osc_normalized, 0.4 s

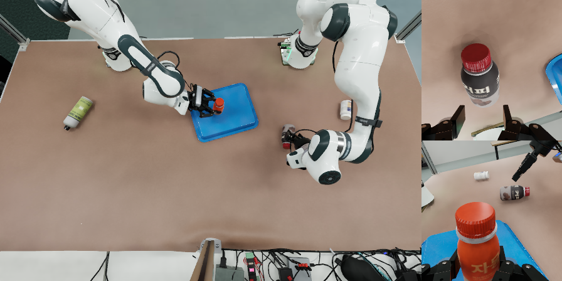R 375 52 140, -4 88 -48, 98 -6 -19, 50. L 499 408 94, -72 -1 -70, -23 -94 25, 54. Camera 864 33 1038, -33 -2 -94, 0 100 -2

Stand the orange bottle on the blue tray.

[0.000, 0.000, 0.000, 0.000, 0.000, 0.000, 0.78, -0.001, 0.002, 0.000, -0.003, 0.001, 0.007, -0.20]
